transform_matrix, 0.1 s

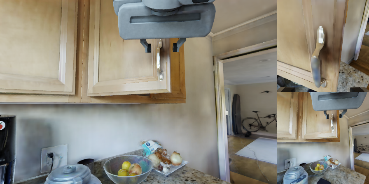R 330 459 611, 62 -61 -50, -71 -70 -3, 57. Camera 103 720 463, 78 -62 9, -63 -78 0
matrix: 0.336 -0.712 0.616 0.330 -0.375 -0.701 -0.606 0.459 0.864 -0.027 -0.503 0.611; gripper: 0.057

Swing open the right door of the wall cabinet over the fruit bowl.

matrix: 0.406 -0.577 0.709 0.296 -0.288 -0.817 -0.500 0.446 0.867 -0.001 -0.498 0.601
